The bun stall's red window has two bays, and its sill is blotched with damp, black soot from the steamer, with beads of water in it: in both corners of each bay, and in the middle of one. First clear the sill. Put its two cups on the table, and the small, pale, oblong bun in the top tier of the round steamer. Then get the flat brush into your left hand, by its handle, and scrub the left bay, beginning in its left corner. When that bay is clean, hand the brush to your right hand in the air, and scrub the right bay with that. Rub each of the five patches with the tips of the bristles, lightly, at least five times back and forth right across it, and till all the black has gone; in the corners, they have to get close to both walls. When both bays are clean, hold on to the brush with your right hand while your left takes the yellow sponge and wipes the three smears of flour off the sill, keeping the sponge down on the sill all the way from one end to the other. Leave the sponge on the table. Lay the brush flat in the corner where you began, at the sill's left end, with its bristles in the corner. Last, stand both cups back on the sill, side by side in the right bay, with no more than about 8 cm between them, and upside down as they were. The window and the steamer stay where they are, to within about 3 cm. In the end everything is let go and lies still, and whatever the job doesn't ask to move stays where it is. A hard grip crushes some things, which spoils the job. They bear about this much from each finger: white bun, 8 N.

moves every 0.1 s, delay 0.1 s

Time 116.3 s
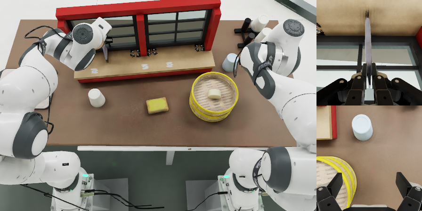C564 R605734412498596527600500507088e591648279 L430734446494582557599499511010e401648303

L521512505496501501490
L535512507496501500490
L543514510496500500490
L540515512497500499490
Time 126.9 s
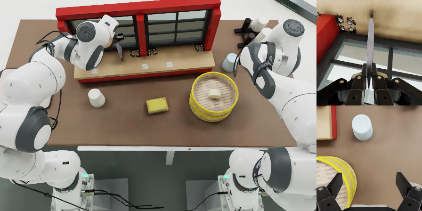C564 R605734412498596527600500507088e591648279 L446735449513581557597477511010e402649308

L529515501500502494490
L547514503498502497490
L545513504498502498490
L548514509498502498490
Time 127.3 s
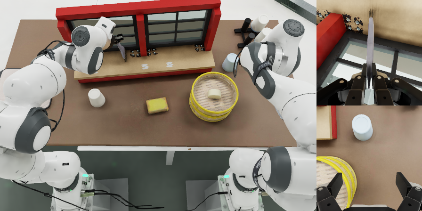C564 R605734412498596527600500507088e591648279 L450735448519579558595470510010e402649308

L548515513
L553516515
L544518513497501499490
L517519505497501499490
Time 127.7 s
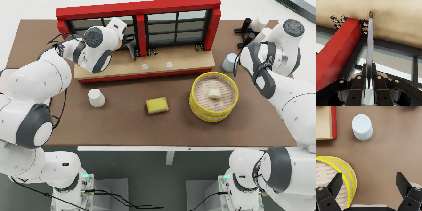C564 R605734412498596527600500507088e591648279 L462736448520578559595469509010e403650312

L490520496497501500490
L471519488497500500490
L468518486
L457516484498500502490
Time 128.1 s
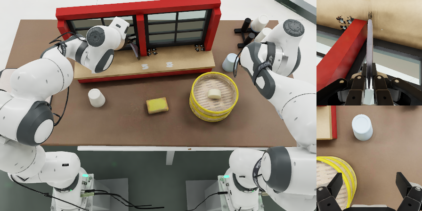C564 R605734412498596527600500507088e591648279 L463737449522578558594466509010e403650314

L451513484498501503490
L445511482498501504490
L456511483498501504490
L484511493497501504490
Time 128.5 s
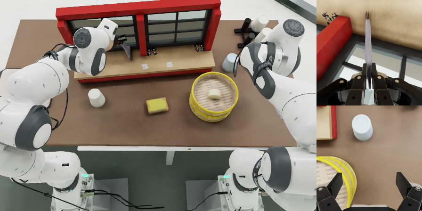C564 R605734412498596527600500507088e591648279 L451737448522578559593466510010e402649310

L512511503497501503490
L530511512497502502490
L533512515497501501490
L535514518497501500490
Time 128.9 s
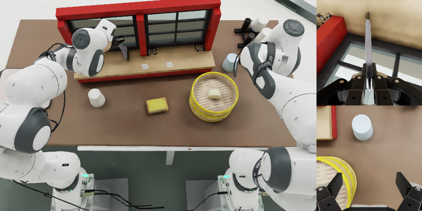C564 R605734412498596527600500507088e591648279 L451737447520578559594469510010e402649309

L532515518497501500490
L530515516497501499490
L528517513497501499490
L526518511497501499490
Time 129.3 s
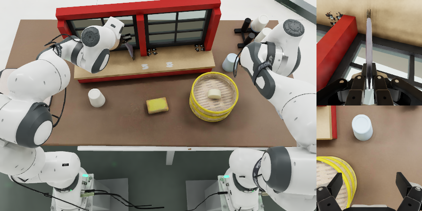C564 R605734412498596527600500507088e591648279 L458736450520578559594469510010e402650313

L523519509496501500490
L523520508496501500490
L523519508496501500490
L524519508496501499490
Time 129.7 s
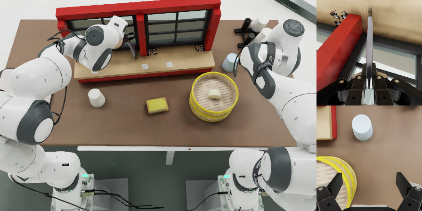C564 R605734412498596527600500507088e591648279 L462736451520578560594469510010e402650315

L523519507496502499490
L520518506496501500490
L518519506496501500490
L517518506497501500490
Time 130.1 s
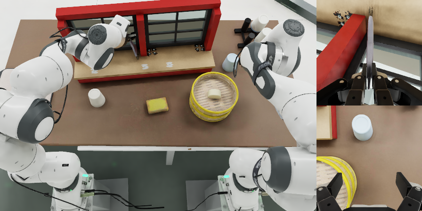C564 R605734412498596527600500507088e591648279 L464735451520578559594469510010e403650316

L516519505497502500490
L516518505497502499490
L500500500500500500490
hold
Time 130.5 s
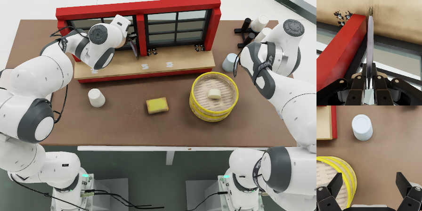C564 R605734412498596527600500507088e591648279 L464735451519578559594469510010e403650316

hold
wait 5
L488502492499501500490
L475504484498502500490
L467506477498502501490
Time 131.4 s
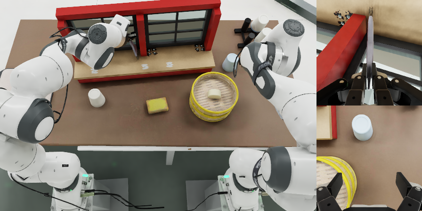C564 R605734412498596527600500507088e591648279 L463735451520579559594468511010e402650315

L458509475499502502490
L453510475499501503490
L458510478499501503490
L486509488
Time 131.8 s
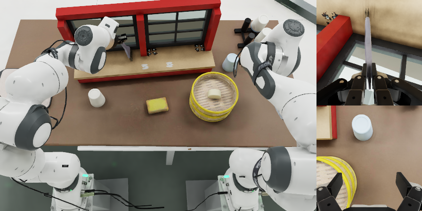C564 R605734412498596527600500507088e591648279 L451736448521579558594467510010e402649310

L514510497
L536510505
L536510507
L541511511
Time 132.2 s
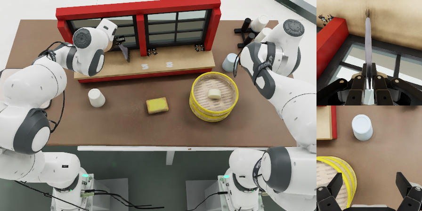C564 R605734412498596527600500507088e591648279 L452736446520579558595469510010e402649308

L543512514
L548514515
L539514514
L512513507
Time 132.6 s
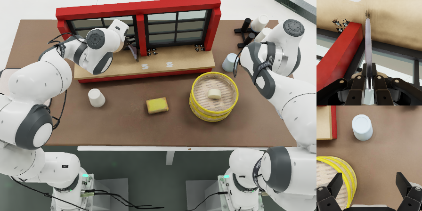C564 R605734412498596527600500507088e591648279 L464737447520579559595469509010e403649312

L486515500
L470516493
L469516492
L459514488
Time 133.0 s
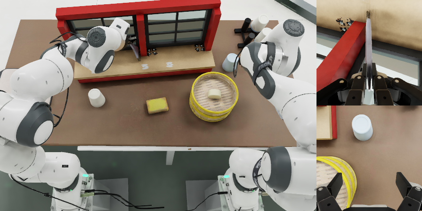C564 R605734412498596527600500507088e591648279 L463737448522579558594467510010e403650313

L452513485498501503490
L445512483498501504490
L456512484498501504490
L487512491498501503490
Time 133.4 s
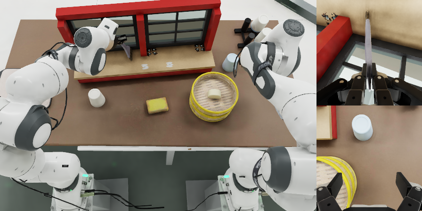C564 R605734412498596527600500507088e591648279 L451737448522578558594467510010e402649310

L517513499498501503490
L536514507498502502490
L537514509
L542516513
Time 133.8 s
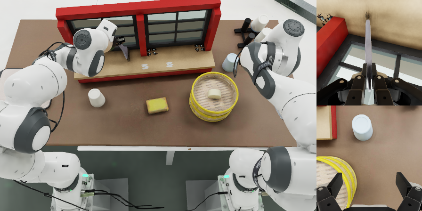C564 R605734412498596527600500507088e591648279 L452737447520578559595469509010e402649309

L544517516
L549519516497500500490
L540521513496501500490
L515521504496501499490
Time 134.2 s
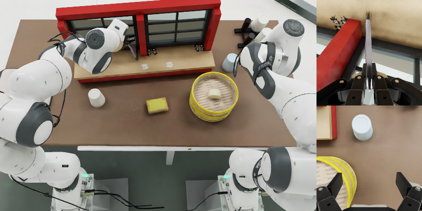C564 R605734412498596527600500507088e591648279 L463737449520578560595469509010e402650313

L490520494496501500490
L474520487496501500490
L471520485497501501490
L459518483497501503490
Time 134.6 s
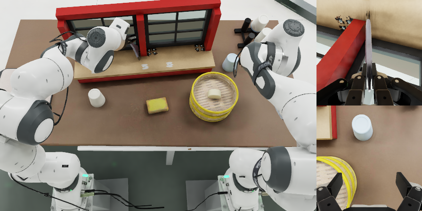C564 R605734412498596527600500507088e591648279 L464737449522578559594466509010e403650314

L450516482497500504490
L442515482497500504490
L453514483497500504490
L482513491497501504490
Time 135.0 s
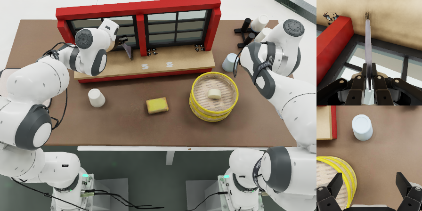C564 R605734412498596527600500507088e591648279 L452737448522578559593466510010e402649310

L511513501497502504490
L531513510497502503490
L533513513496501502490
L541515516496501500490
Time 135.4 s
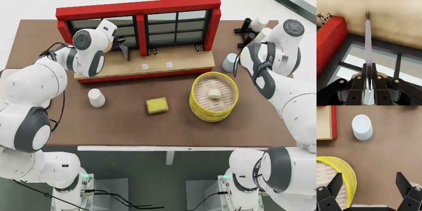C564 R605734412498596527600500507088e591648279 L452737447520578559595469509010e402649309

L545517518497501500490
L550516518
L541515514497501499490
L517516504496501499490
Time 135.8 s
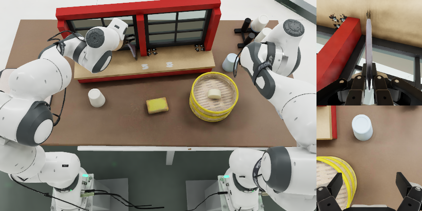C564 R605734412498596527600500507088e591648279 L463737450519578560595469509010e402650314

L492518494496501500490
L478518486497501499490
L474518483497501500490
L462517480497501502490
